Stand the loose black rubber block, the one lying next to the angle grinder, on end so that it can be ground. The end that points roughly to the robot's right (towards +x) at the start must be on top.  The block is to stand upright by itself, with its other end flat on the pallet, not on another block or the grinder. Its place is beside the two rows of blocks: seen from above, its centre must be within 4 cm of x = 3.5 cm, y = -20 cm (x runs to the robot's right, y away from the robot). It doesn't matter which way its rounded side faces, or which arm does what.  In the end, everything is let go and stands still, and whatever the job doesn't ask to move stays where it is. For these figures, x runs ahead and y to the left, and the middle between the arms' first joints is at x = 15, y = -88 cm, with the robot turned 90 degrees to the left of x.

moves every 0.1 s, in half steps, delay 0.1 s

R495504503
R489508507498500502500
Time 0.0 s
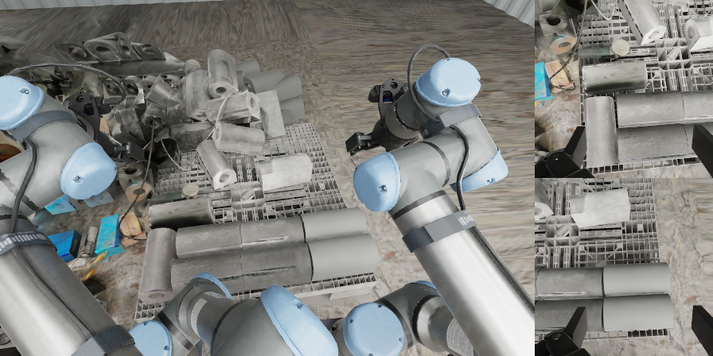C549 R560627379496589546600500509087 L406626371499588547600498506088

R476522515497498504500
R465530519495498507500
R447546529495496509500
R438554536492496511500
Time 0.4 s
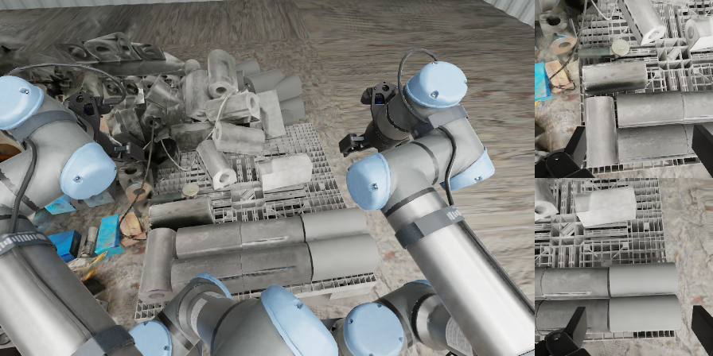C549 R556631382493589545599503510087 L406626371499588547600498506088

R421572547490494511500
R410578552490494513500
R397588556488494514500
R395590558488494516500
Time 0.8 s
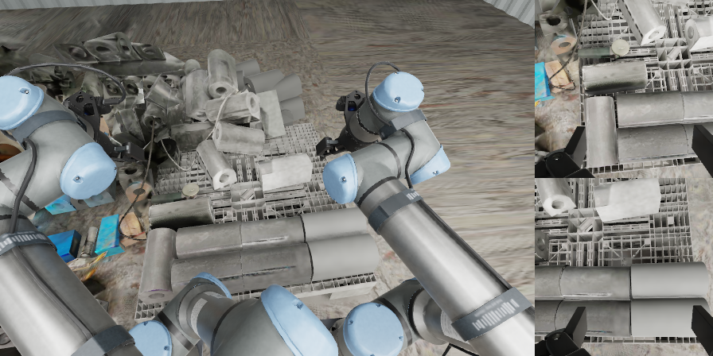C549 R542643390485591539599511513087 L406626371499588547600498506088

R394594560487494518500
R395596558487492518500
R395596556485492518500
R393594555485492520500
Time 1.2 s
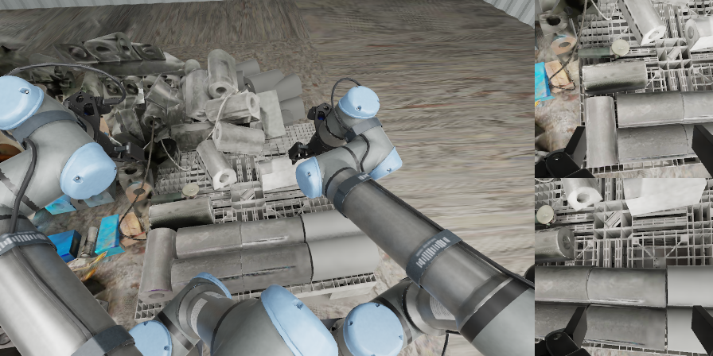C549 R523660401473591531596523516087 L406626371499588547600498506088

R393594557485492520500
R393592557485492522500
R393594555485492522500
R393594553485492522500
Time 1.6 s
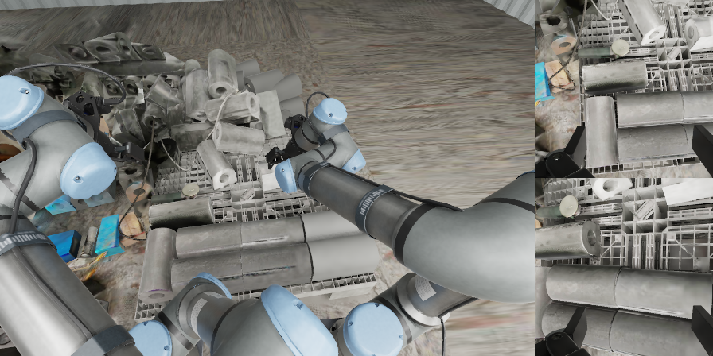C549 R504677411460589520591537518087 L406626371499588547600498506088

R395594554485492522500
R393596553483490522500
R394596551485492522500
R394596551485492520500
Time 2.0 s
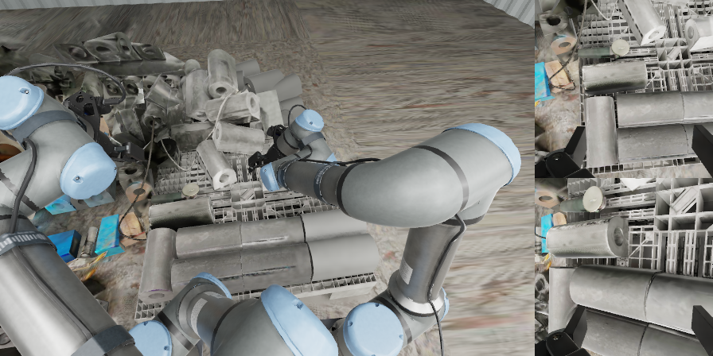C549 R485695420447584509584551518087 L406626371499588547600498506088

R394598548485492518500
R394600548485492518500
R395602544487492518500
R395600544487494518500
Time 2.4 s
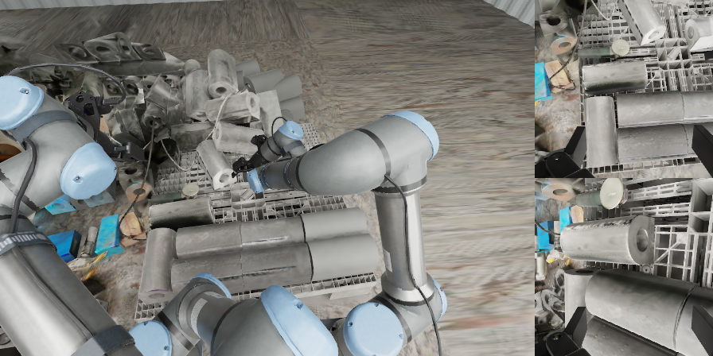C549 R466713429437578499577562517087 L406626371499588547600498506088

R397602540488494516500
R398602536488494516500
R407596529490494513500
R414592524492494513500
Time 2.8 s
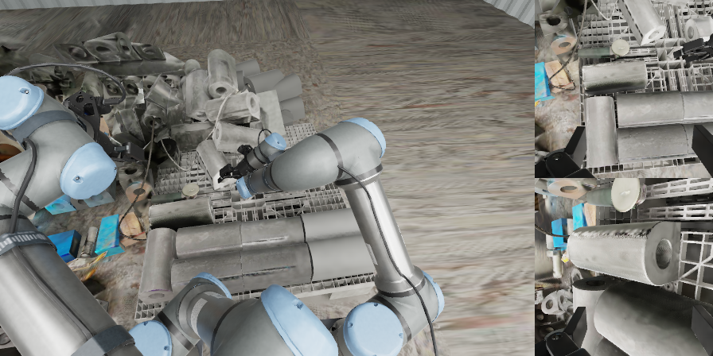C549 R447731436430570491569571514087 L406626371499588547600498506088

R427580518493496509500
R434576513495496509500
R445562506495498505500
R451556503
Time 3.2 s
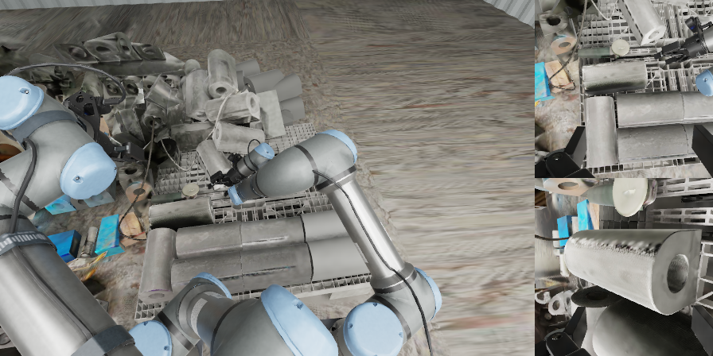C549 R434745439426566486564575513087 L406626371499588547600498506088

R462544501
R470538500
R482526499
R488518500
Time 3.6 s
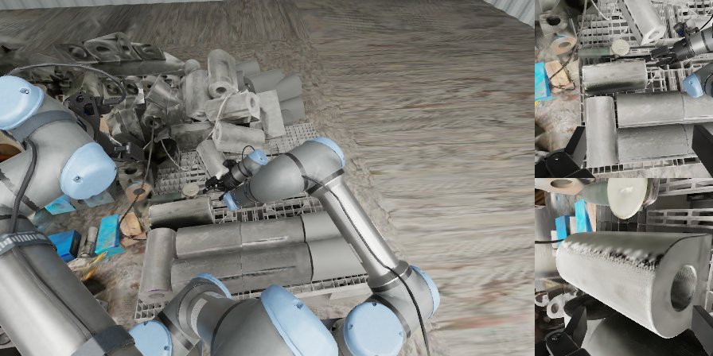C549 R428753439425565485564576513087 L406626371499588547600498506088

R494508501
R496504499
hold
hold
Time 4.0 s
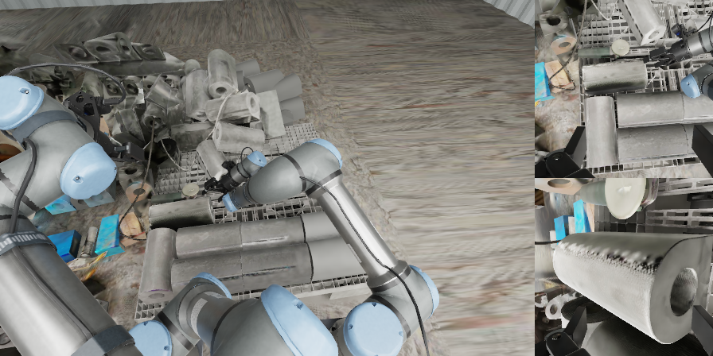C549 R427755439425565485564576513087 L406626371499588547600498506088

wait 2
R496506497
R495512495
R487524492
R479530491
R469534492
R465534493
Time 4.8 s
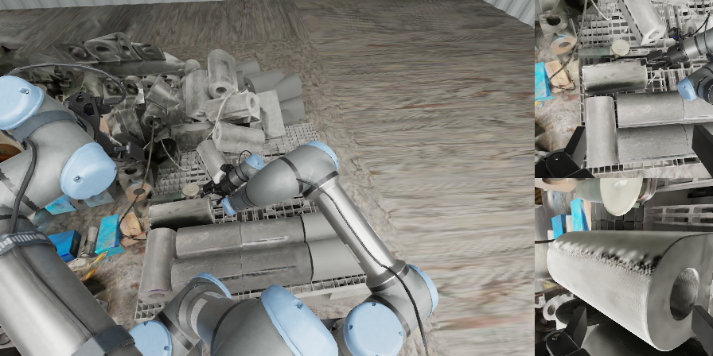C549 R424759438425565485564576513087 L406626371499588547600498506088

R463532493
R465530493
R470524496
R474522496
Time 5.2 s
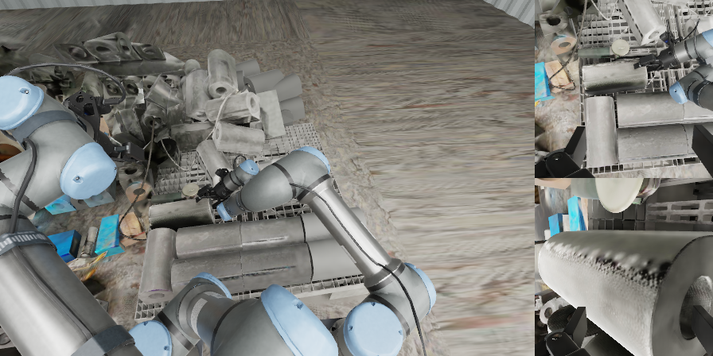C549 R418765436425565485564576513087 L406626371499588547600498506088

R482514497
R488510498
R490496501
R488484500
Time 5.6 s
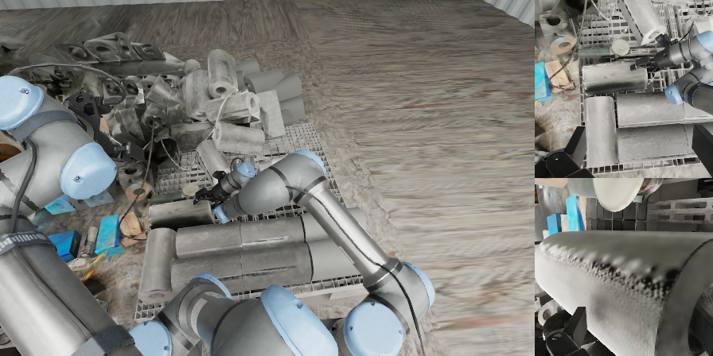C549 R415767436425565485564576513087 L406626371499588547600498506088

R486468498
R484456500
R480446497
R470432498
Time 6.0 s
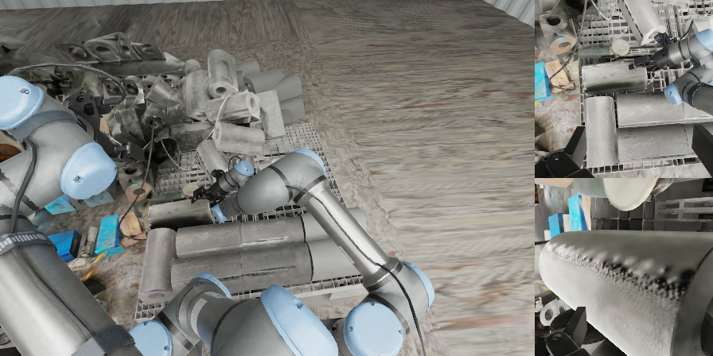C549 R413763435426565485564576512088 L406626371499588547600498506088

R462420495
R458416494
R451410491
R445408490
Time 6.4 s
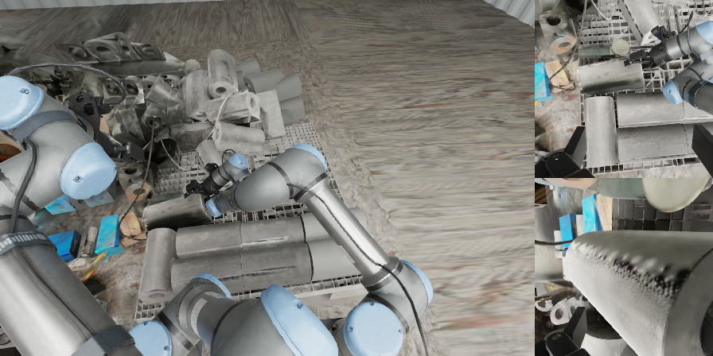C549 R406750434426565485564576512088 L406626371499588547600498506088

R437408489502500502489
R433408488502500502489
R431418488502500498482
R427426486501498496491
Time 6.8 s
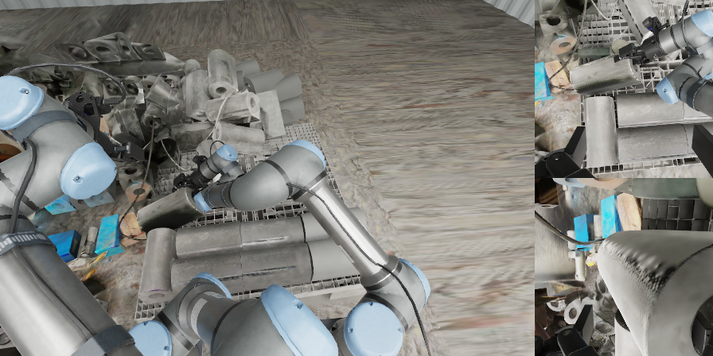C549 R397737432426565486564576512077 L406626371499588547600498506088

R425438487504498488484
R421446487504498484490
R421458487507500479484
R421466485505500477492
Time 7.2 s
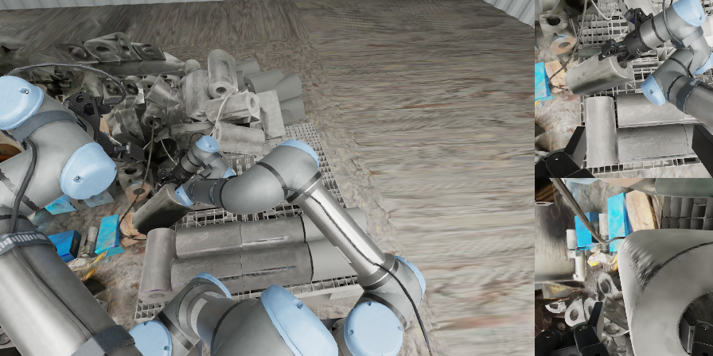C549 R384728430432572486570570514061 L406626371499588547600498506088

R423480485506500475488
R425490485506500475495
R435504489505500477493
R445508488505500480500
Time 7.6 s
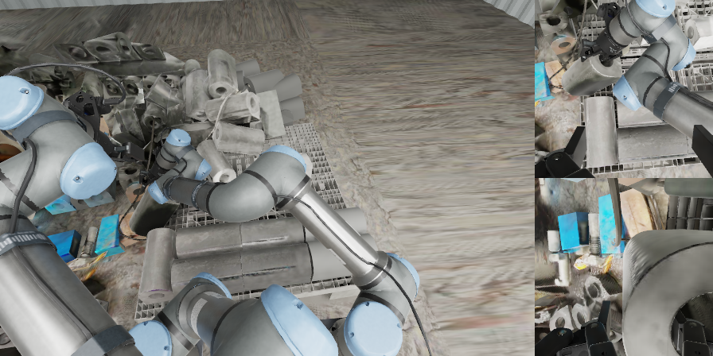C549 R371725427444582489580557516049 L406626371499588547600498506088

R463508493502500486500
R475504494501500492500
R490502499
R494500499
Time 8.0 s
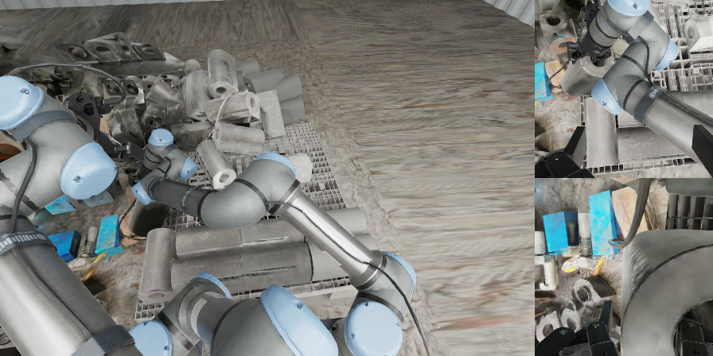C549 R364726426451587490585550516047 L406626371499588547600498506088

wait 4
R502498500
R506496503500500498500
R506496503500500498460
R504494503502500500460
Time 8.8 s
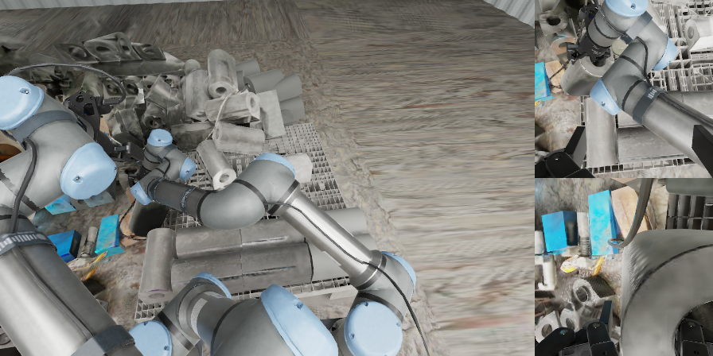C549 R365727426452587490585549516046 L406626371499588547600498506088

R500492502502500502460
R500492502502500502461
R500492502500500500461
R500492502500500500461
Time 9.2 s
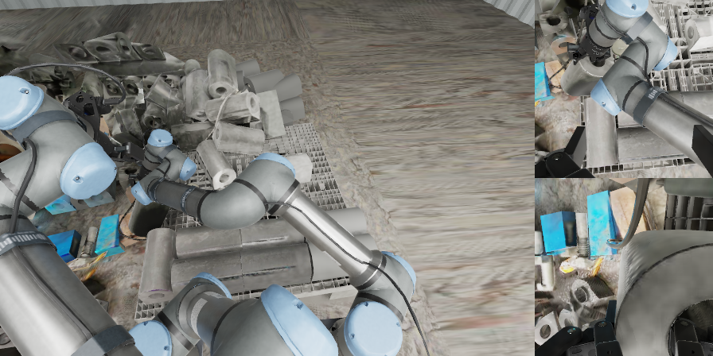C549 R365727426452587491585549517038 L406626371499588547600498506088

R500492502
R500492502
R500492502
R500492502
R500492502
R500490502
R500488502
R500486502
R498484502
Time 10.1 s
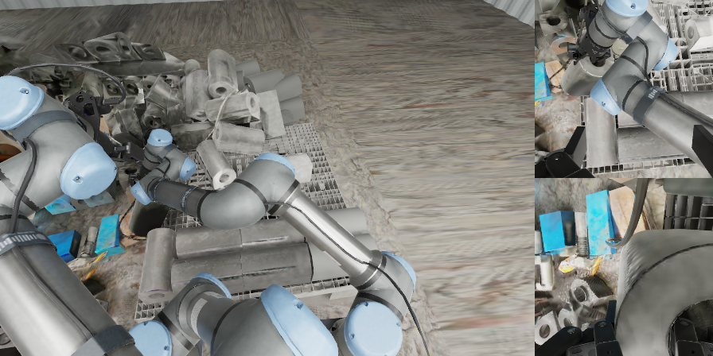C549 R365727426452587490586549517039 L406626371499588547600498506088

R498484502
R498482502
R497480504502500500490
R497478504502500498490
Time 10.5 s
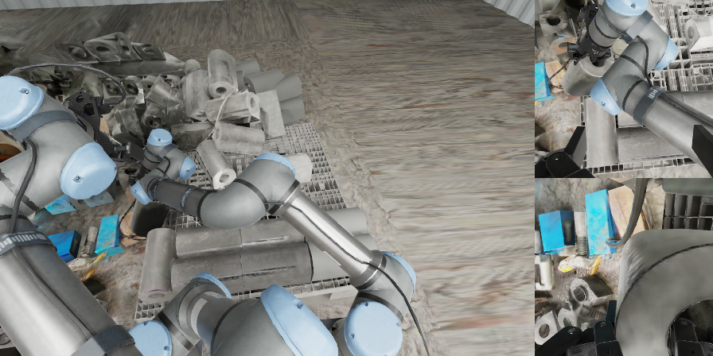C549 R365727426453587490586548517038 L406626371499588547600498506088

R495476503503500496490
R494472501503500496490
R492472499
R500472502503500496490
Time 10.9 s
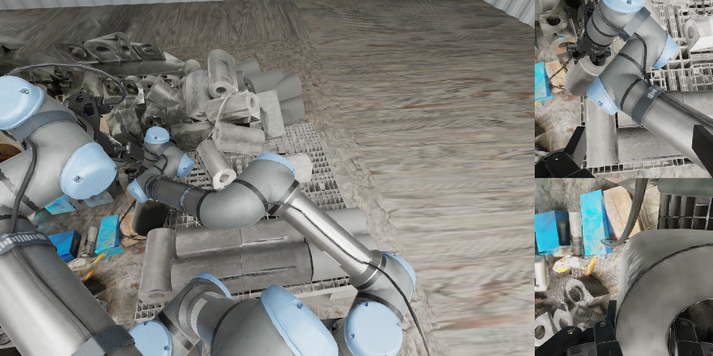C549 R366726426456589491588545517038 L406626371499588547600498506088

R506468503
R525466508503498496490
R537464507502498498490
R559468512
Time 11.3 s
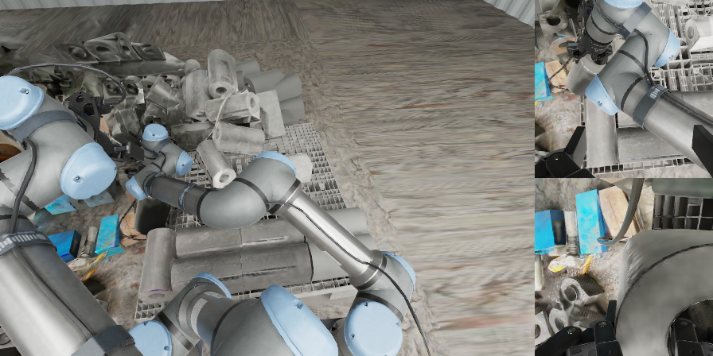C549 R369723426459591491589542517038 L406626371499588547600498506088

R569470514502500498490
R582472518
R590474521
R602482523
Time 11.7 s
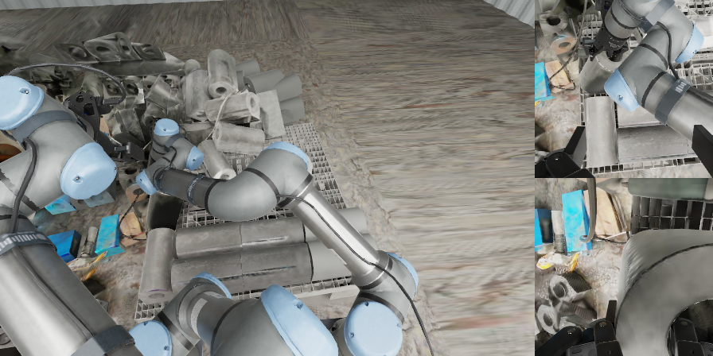C549 R382720429461592491590540518038 L406626371499588547600498506088

R606482523
R613484526
R617484529
R621486531
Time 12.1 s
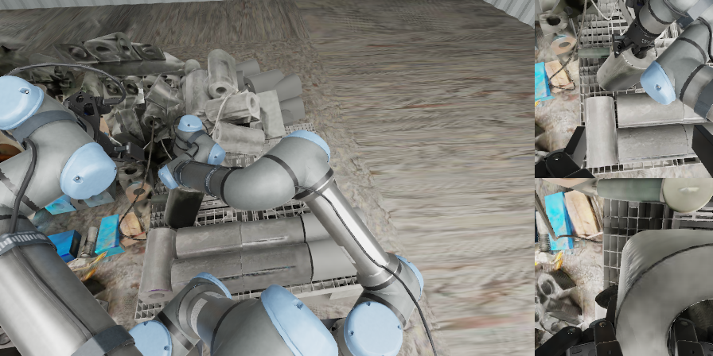C549 R403720432461592491590540518038 L406626371499588547600498506088

R623486532
R620486533
R620486535
R614488536
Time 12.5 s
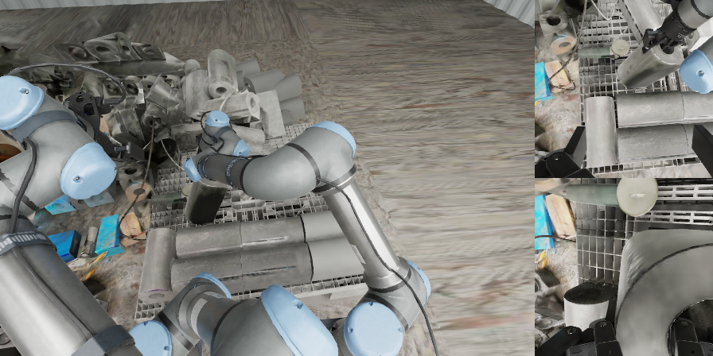C549 R425720438461592491590540518038 L406626371499588547600498506088

R612490536
R604494535
R600498533
R589504531
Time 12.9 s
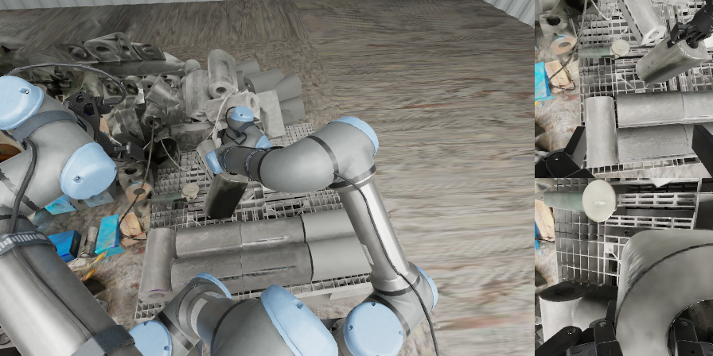C549 R446720444461592491590540518038 L406626371499588547600498506088

R581508530
R565510525
R555512522
R536512513
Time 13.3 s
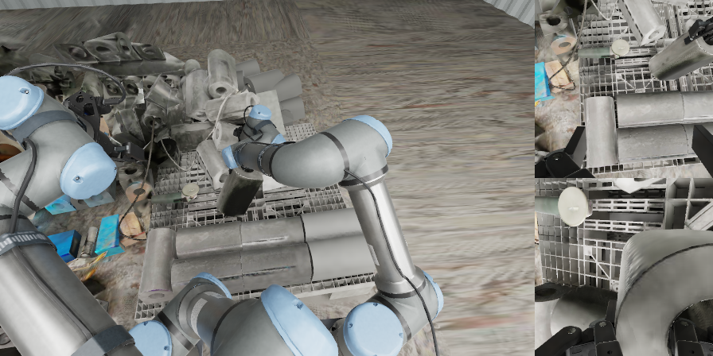C549 R460722449460591492590540518038 L406626371499588547600498506088

R525512510
R510510503
R501508504
R498506502
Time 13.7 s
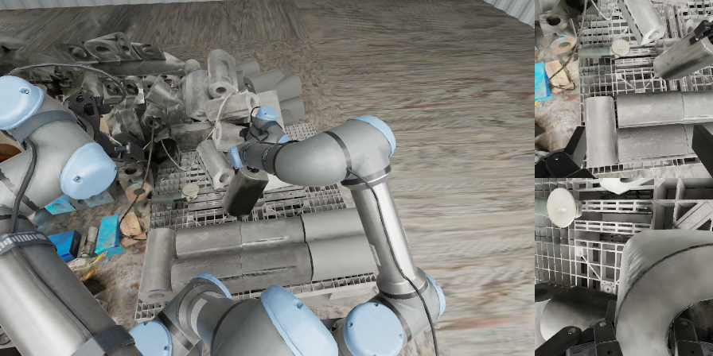C549 R465725450460591491590540518038 L406626371499588547600498506088

R498506502
R496504501
R496504501
hold
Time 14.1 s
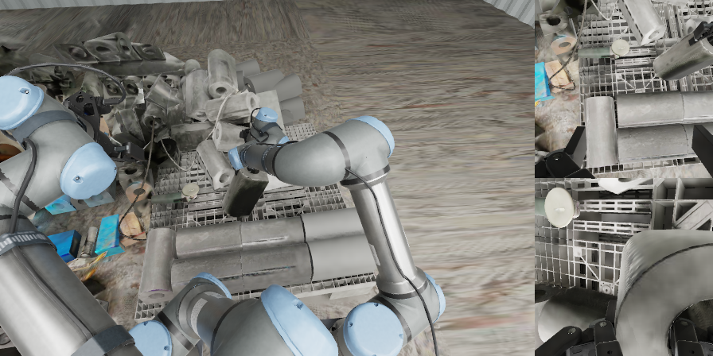C549 R465726451460591491590540518038 L406626371499588547600498506088

hold
R498498502
R498498502
R498498502
R498498500
R498498500
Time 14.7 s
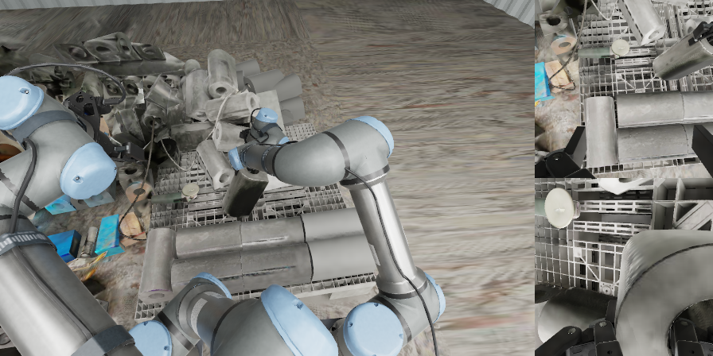C549 R465727451460591492590541518038 L406626371499588547600498506088

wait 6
R498498500500500500514
R500498500500502500508
R500498500500502500507
hold
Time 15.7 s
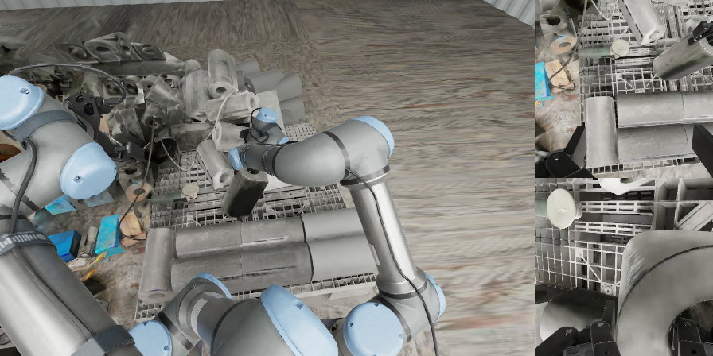C549 R464726451459591492589541518045 L406626371499588547600498506088

R503506496
R503506496
R502506498
R502506498
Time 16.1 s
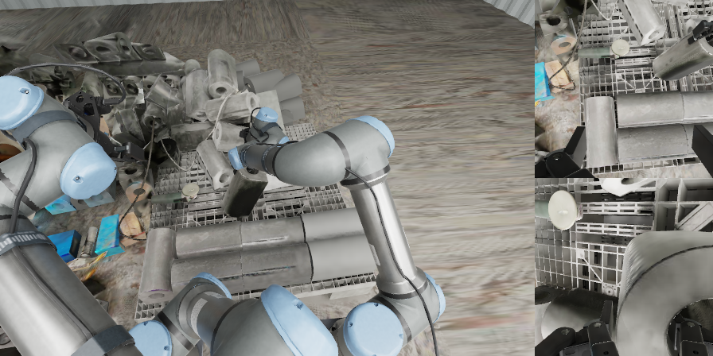C549 R464726451459591492589541517046 L406626371499588547600498506088

R502504500
R502504500
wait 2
R496504499501498496500
R488504498501498494500
R473502494504500488500
R465502493504500484500
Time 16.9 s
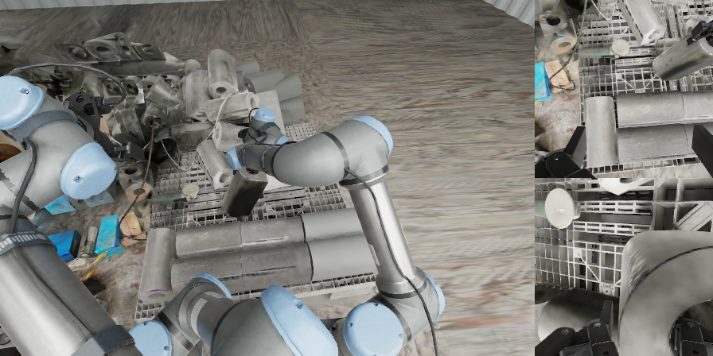C549 R463726450463592492591538518046 L406626371499588547600498506088

R451504489505500479500
R447502490505500477500
R441510488506500475500
R441514488506500473500
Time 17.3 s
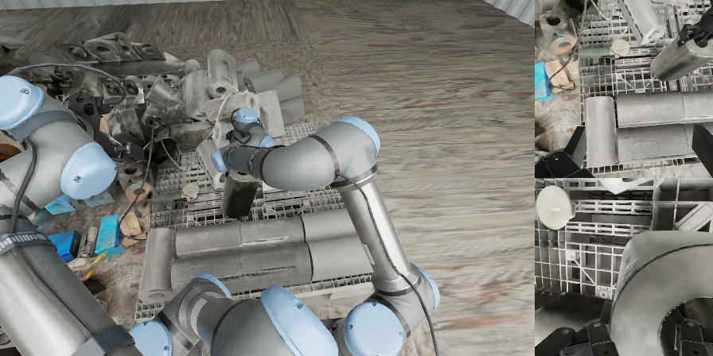C549 R455727449474597495595526519046 L406626371499588547600498506088

R441516488506500473500
R443518488504502472500
R451518491503500476500
R457518492503500478500
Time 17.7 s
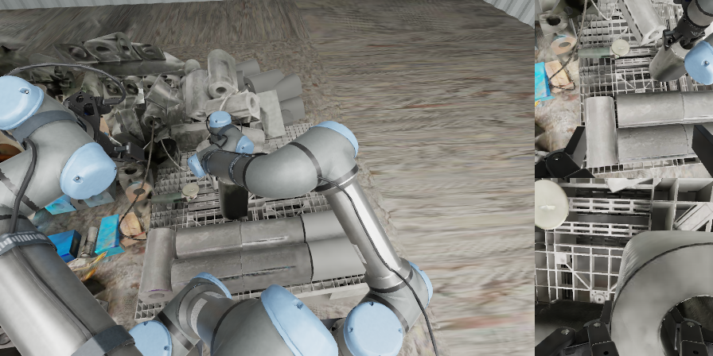C549 R444729446491600498598509520046 L406626371499588547600498506088

R473516494504500484500
R480512495503500490500
R492506499
R494502499
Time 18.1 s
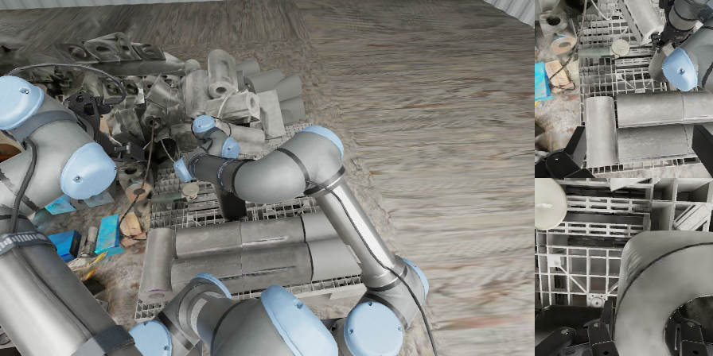C549 R439732445500600501598500520046 L406626371499588547600498506088

hold
hold
R500500500500500498520
R500498500500500498520
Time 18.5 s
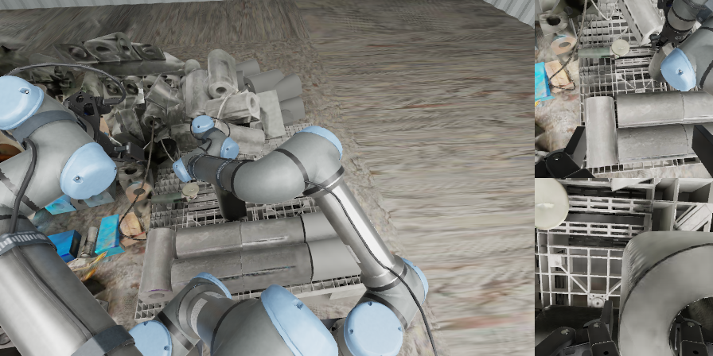C549 R439732445500600501598500520046 L406626371499588547600498506088

R500480500500500500520
R500464500500500500507
R500436500
R500420502
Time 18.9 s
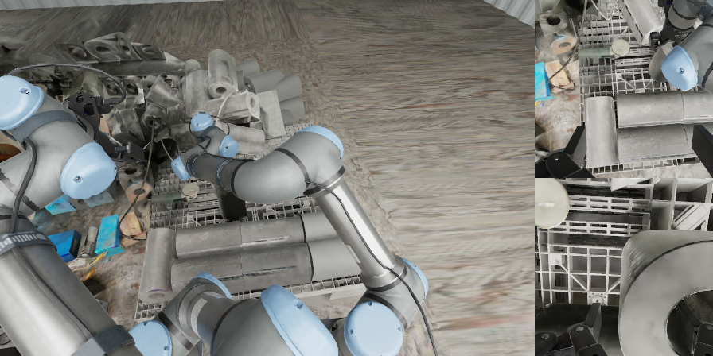C549 R439728445501600500598499520066 L406626371499588547600498506088

R500408502
R498406502
R500410500
R500416500
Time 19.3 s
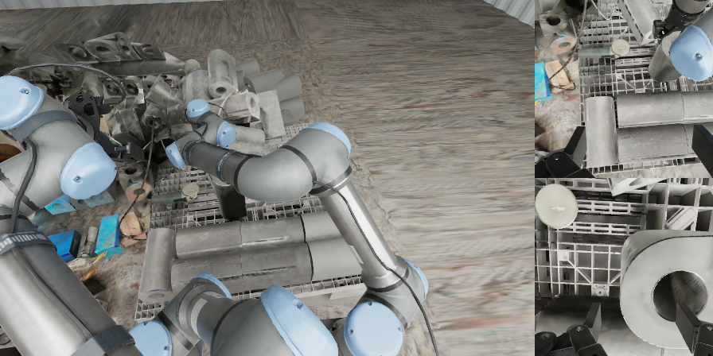C549 R439713445501600501598499520066 L406626371499588547600498506088

R500438500
R498454502
R498476500
R498486500
